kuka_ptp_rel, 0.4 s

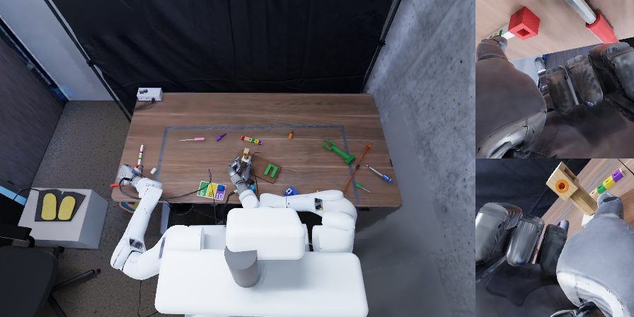R joints -17 -27 -97 -102 -139 3 58, 513 35 74, 90 -44 0, -44 -90 -2, 55, tips -58 -133 241, -54 -198 241, -25 -147 137, -3 -149 133, 15 -155 126. L joints 72 50 -1 -105 -26 55 45, 488 608 61, 49 4 -87, -4 100 2, 45, tips -76 139 228, -76 194 229, -35 153 129, -16 156 127, 5 164 120. Camera -160 41 1321, 48 2 -88, -1 -100 -2

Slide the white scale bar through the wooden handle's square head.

R: PTP_REL {A1 -0.17, A2 -0.03, A3 0.22, A4 -0.03, A5 -0.15, A6 0.12, A7 -0.11}
R: GRIP(57.4)
L: PTP_REL {A1 0.15, A2 -0.11, A3 -0.11, A4 -0.03, A5 0.15, A6 -0.10, A7 0.07}
L: GRIP(48.2)
